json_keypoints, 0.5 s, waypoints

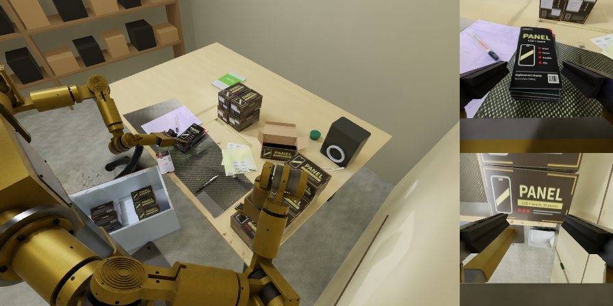R 435 -450 133, 1 3 -100, 0 -100 -3, 91. L 582 178 43, 75 16 -64, 22 -98 2, 91. Camera 133 -643 983, 45 47 -76, 72 -69 0
{"right": {"points": [434.0, -454.4, 253.4, 434.8, -395.0, 135.3, 435.1, -505.9, 131.6]}, "left": {"points": [491.8, 159.0, 119.4, 594.1, 123.4, 43.6, 570.2, 231.8, 41.8]}}

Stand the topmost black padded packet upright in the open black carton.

{"right": {"points": [434.2, -454.3, 253.5, 434.9, -395.0, 135.4, 435.2, -505.9, 131.8]}, "left": {"points": [492.2, 158.0, 121.3, 594.6, 120.8, 46.3, 571.3, 229.3, 43.0]}}
